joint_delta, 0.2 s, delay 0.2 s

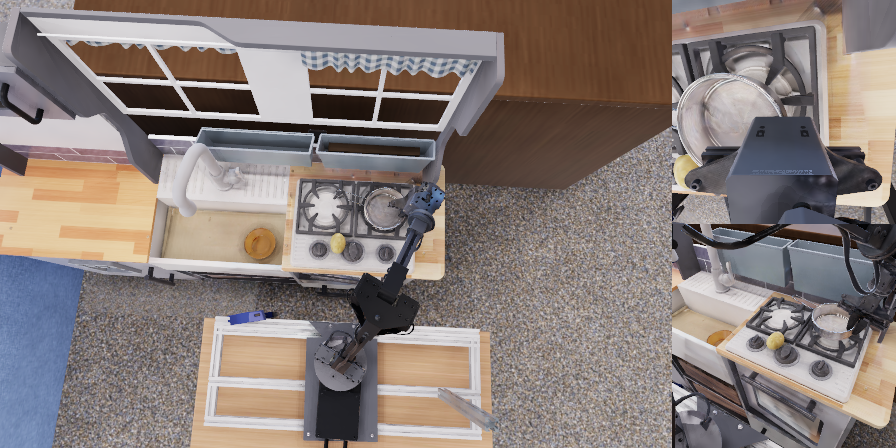R joints -26 23 4 13 66 -25, 337 -120 65, 3 19 -98, -8 -98 -19, 7. Camera 76 17 1045, 22 2 -98, 8 -100 0

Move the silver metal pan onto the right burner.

R482538506502470459493
